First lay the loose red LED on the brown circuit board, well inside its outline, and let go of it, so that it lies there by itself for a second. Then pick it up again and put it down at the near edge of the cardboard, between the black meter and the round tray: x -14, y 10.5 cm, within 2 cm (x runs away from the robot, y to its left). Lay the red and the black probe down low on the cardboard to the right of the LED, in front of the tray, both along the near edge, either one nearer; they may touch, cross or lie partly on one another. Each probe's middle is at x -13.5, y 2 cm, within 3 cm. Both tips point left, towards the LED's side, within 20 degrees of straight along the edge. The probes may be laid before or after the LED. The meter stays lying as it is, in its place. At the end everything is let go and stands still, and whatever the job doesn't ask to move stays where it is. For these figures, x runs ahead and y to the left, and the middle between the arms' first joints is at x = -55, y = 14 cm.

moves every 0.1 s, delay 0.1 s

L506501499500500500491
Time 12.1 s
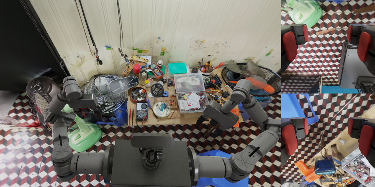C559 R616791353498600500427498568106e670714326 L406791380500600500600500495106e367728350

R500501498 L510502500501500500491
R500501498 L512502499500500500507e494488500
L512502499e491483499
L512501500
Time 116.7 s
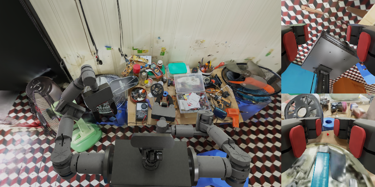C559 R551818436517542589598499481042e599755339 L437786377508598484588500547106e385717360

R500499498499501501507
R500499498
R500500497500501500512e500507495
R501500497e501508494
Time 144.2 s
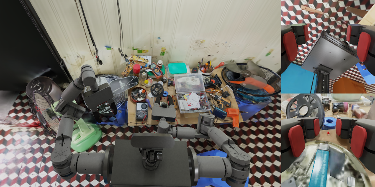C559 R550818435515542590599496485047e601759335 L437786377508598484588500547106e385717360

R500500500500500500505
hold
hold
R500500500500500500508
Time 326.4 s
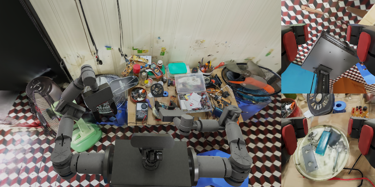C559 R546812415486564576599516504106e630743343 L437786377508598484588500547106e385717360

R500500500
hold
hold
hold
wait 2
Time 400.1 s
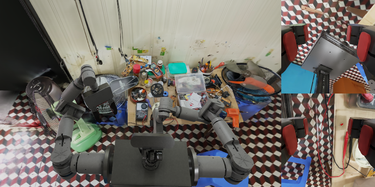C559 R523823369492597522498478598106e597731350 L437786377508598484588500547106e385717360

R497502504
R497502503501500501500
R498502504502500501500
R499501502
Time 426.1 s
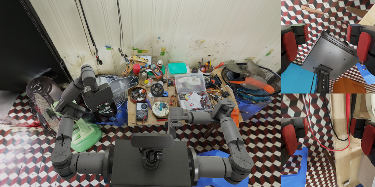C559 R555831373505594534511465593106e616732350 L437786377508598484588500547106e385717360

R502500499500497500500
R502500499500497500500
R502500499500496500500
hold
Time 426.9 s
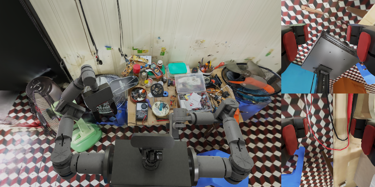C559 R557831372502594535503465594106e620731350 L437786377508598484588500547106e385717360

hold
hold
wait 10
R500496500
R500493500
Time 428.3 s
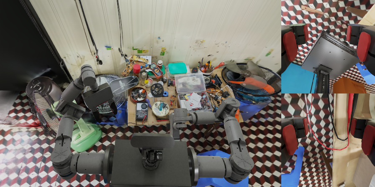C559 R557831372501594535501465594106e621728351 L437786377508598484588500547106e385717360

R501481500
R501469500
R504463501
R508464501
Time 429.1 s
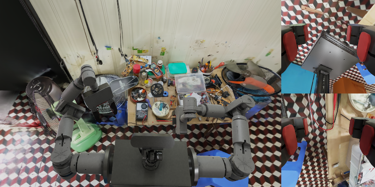C559 R564809371501595530502470595106e628716351 L437786377508598484588500547106e385717360

R538473501493504501500
R539474500492504500500
R524485501496503500500
R507495500
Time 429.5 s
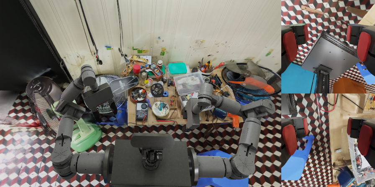C559 R580798370500598518505482598106e644708346 L437786377508598484588500547106e385717360

hold
hold
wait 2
R496496499
R491493496
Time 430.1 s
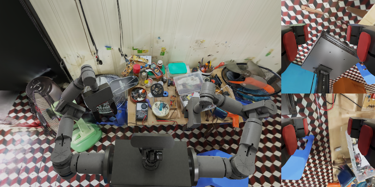C559 R581796370500598518507482598106e645706345 L437786377508598484588500547106e385717360

R494479497
R498465498
R511466502499499500500
R524473506498497500500
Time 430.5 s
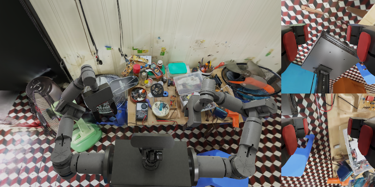C559 R580788369501598518508482598106e642702346 L437786377508598484588500547106e385717360

R522485506
R516495505
R513499504499499500500
R513499504499498500500
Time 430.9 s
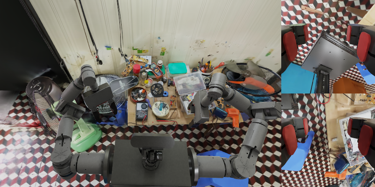C559 R589781371501599516506484599106e649699342 L437786377508598484588500547106e385717360

R514500504499498500500
R513500504
R513499504499499500500
R510499503
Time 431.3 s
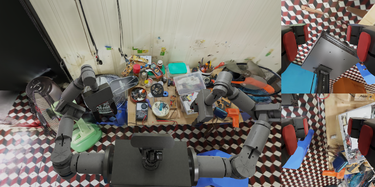C559 R594781373500599515503485599106e653700340 L437786377508598484588500547106e385717360

R510500503499499499500
R513500504499498499500
R513499504
R514499504499499500500
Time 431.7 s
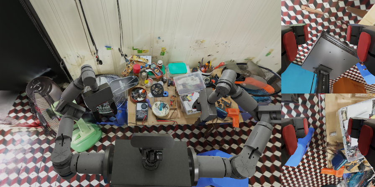C559 R599781374500599513501487599106e656700338 L437786377508598484588500547106e385717360

R514500504
R513500504499498500500
R513499504
R511499503
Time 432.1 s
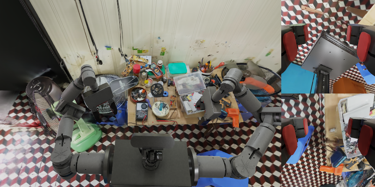C559 R605780375500599512499488599106e659700336 L437786377508598484588500547106e385717360

R511499504500499500500
R512500504499498500500
R513500504
R514499504
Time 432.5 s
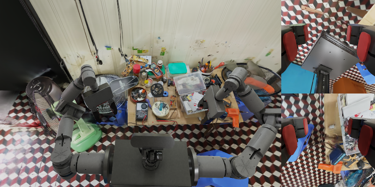C559 R610780376500599511498489599106e661701333 L437786377508598484588500547106e385717360

R514499504499499500500
R513500504499498500500
R514500505
R510499503499499500500
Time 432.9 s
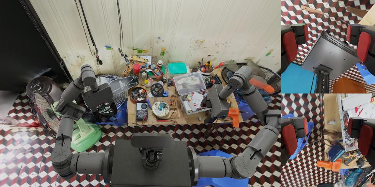C559 R615780378499600510496490599106e663701332 L437786377508598484588500547106e385717360

R510499503
R512499504499498500500
R514500504
R514500504
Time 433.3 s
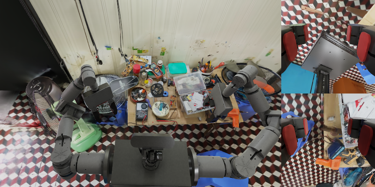C559 R621780379499600508495492600106e665701330 L437786377508598484588500547106e385717360

R514499504499498500500
R513499505
R514499505
R510500503499499500500
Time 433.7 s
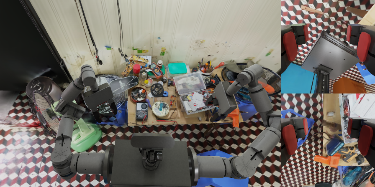C559 R627780381499600507493493599106e666701329 L437786377508598484588500547106e385717360

R510500503
R513499504499499500500
R513499504499498500500
R513499504
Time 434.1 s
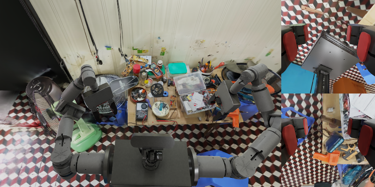C559 R631779382499600506491494599106e667701328 L437786377508598484588500547106e385717360

R514499504500499499500
R514500504499498499500
R513500504
R510499503e502494497
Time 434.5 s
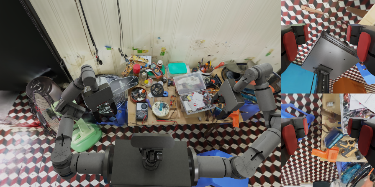C559 R637779384499600505490495599106e668700327 L437786377508598484588500547106e385717360

R511500504499499500500e502494497
R513500505
R513500505499498500500
R513501505
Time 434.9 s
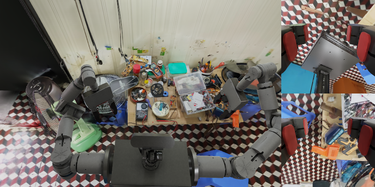C559 R642779385499600503488497599106e668698326 L437786377508598484588500547106e385717360

R514501505
R514501505499498500500
R513501505
R509501503
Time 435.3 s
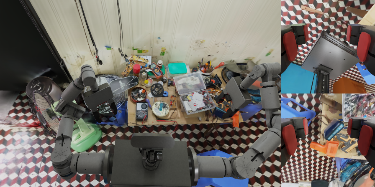C559 R648780386499600502486498599106e667698327 L437786377508598484588500547106e385717360

R506503504
R506505505499499500500
R506506504
R505506504500498500500
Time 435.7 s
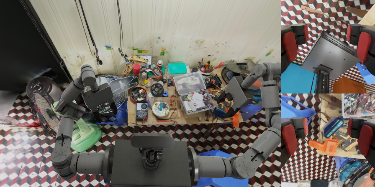C559 R651781388499600501485499599106e667698327 L437786377508598484588500547106e385717360

R504505503
R504505503
R503504503
R502504502
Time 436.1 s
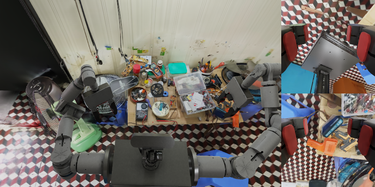C559 R653783389499600501484499599106e667699328 L437786377508598484588500547106e385717360

R501504502499499500500
R501503502
R501503502
R501503502
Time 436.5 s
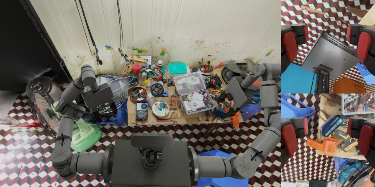C559 R654784390499600500484500599106e666699328 L437786377508598484588500547106e385717360

R502503502
R502503502
R501502502
R500502501
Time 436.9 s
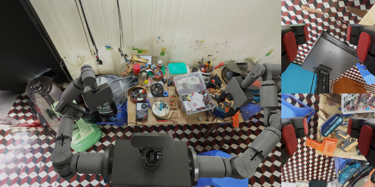C559 R654786391499600500484500599106e666700329 L437786377508598484588500547106e385717360

R501502501500499500500
R501502501
R500502501
R501502501
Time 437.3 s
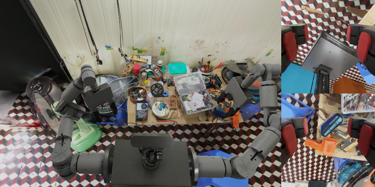C559 R654786391499600500483500599106e666700329 L437786377508598484588500547106e385717360

R501502502
R501502502
R501502501
R501502501500499499500
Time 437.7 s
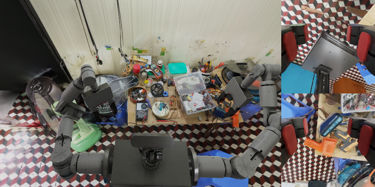C559 R655787391499600500483500599106e666700329 L437786377508598484588500547106e385717360

R501502501
hold
hold
hold
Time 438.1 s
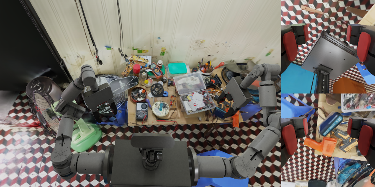C559 R655788392499600500483500598106e666700329 L437786377508598484588500547106e385717360

hold
R500501500
R500502500
R500502500
R500502500
R499503500
R500503501500499501500
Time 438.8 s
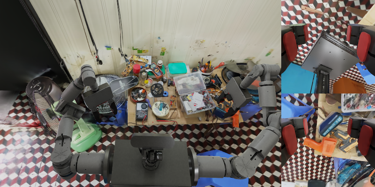C559 R655789392500600500482500598106e666701329 L437786377508598484588500547106e385717360

R500502501
R500502500
R500503500
R500503500
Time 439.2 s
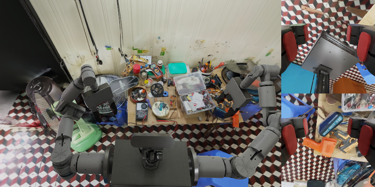C559 R656790392499600500481500598106e666701329 L437786377508598484588500547106e385717360

R499502500
R500502500
R500503500
R500503500
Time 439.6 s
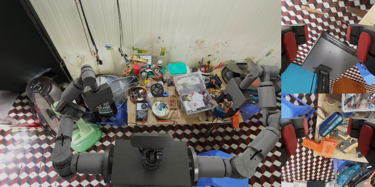C559 R656791392499600500481500598106e666702329 L437786377508598484588500547106e385717360

R499502501
R500502501
R500503500
R500503500
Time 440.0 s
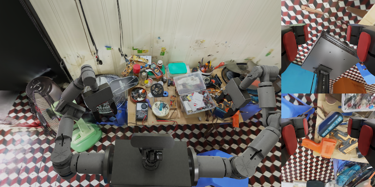C559 R656792392499600500481500598106e666702329 L437786377508598484588500547106e385717360

R500502500
R499502500
R500502500500499500500
R500503500
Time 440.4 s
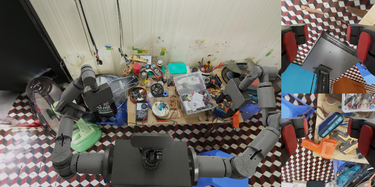C559 R655793392499600500481500598106e666703329 L437786377508598484588500547106e385717360

R499503500
R499502500
R499502501
R499502500
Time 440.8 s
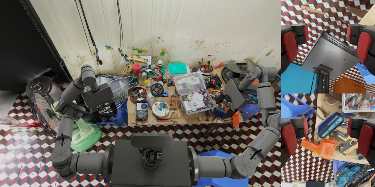C559 R655794392499600500480500598106e666703329 L437786377508598484588500547106e385717360

R500502500
R499503500
R499503500
R500502500
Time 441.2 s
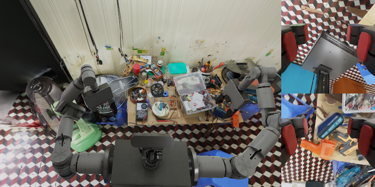C559 R655795392499600500480500598106e666704329 L437786377508598484588500547106e385717360

R500502500500499500500
R499503500
R499503500
R499502500
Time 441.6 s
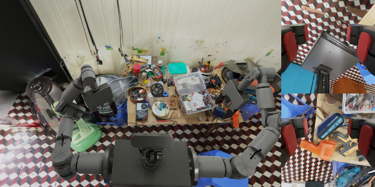C559 R655796392499600500479500598106e666704329 L437786377508598484588500547106e385717360

R499502500
hold
R499501500
R498501500
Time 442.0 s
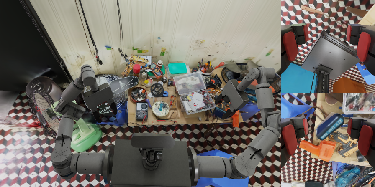C559 R655797392499600500479500598106e667704329 L437786377508598484588500547106e385717360

R498501499
R498500499
R497500500
R497501500
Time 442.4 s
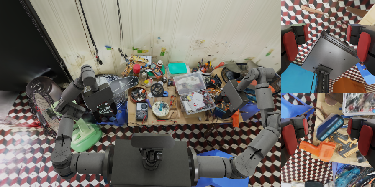C559 R654797392499600500479500598106e667705329 L437786377508598484588500547106e385717360

R498501499500499500500
R498500499
R498500499
R498500499
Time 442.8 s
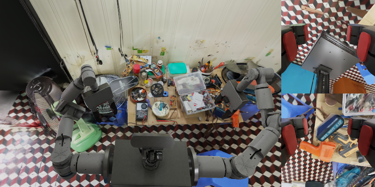C559 R654797392500600500480500598106e667705328 L437786377508598484588500547106e385717360

R497500499
R497500499
R497500498500501500500
R500500500
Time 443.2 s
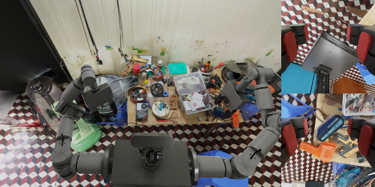C559 R653797392500600500480500598106e667705328 L437786377508598484588500547106e385717360

R500500500
hold
hold
hold
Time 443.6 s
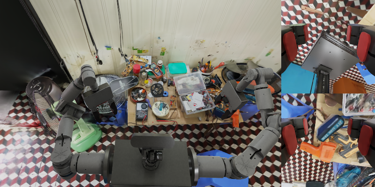C559 R653797392500600500480500598106e667705328 L437786377508598484588500547106e385717360

R496500498500501500500
R494500495500502500500
R493500494500502500500
R492500495500502500500
R492500495500502500500
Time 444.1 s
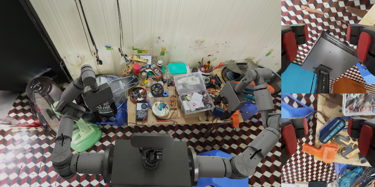C559 R651797390500600500484500599106e668705328 L437786377508598484588500547106e385717360

R493500495
R495500497
R495500497500501500500
R495500496500502500500
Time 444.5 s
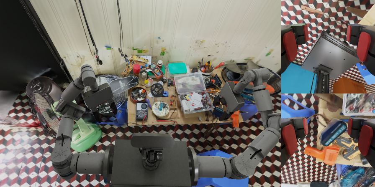C559 R648797389501600500486500599106e668705327 L437786377508598484588500547106e385717360

R495500496
R495500497500501501500
R495500497
R496500497500501500500
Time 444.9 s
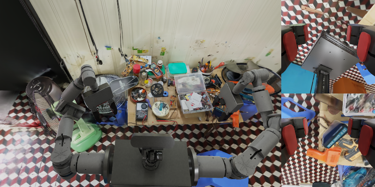C559 R647797387500600500488500599106e669706327 L437786377508598484588500547106e385717360

R496500498
R497500498
R497500497500501500500
R497500498
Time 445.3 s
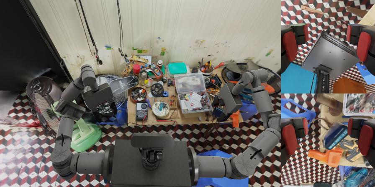C559 R645797386500600500490500599106e669706326 L437786377508598484588500547106e385717360

R497500498
R497500498
R497501498
R498500499500500501500
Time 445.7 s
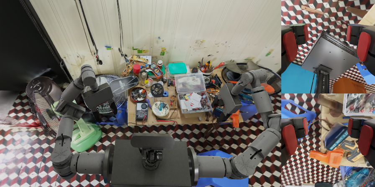C559 R644797385501600500491500600106e669706326 L437786377508598484588500547106e385717360

R498500499
R497500498500500500500
R497500498
R497500498
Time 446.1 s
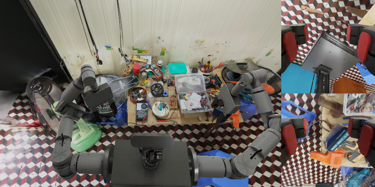C559 R644797385500600500492500600106e669706326 L437786377508598484588500547106e385717360

R497500499500500500500
R498500499
R498500498
R497500499
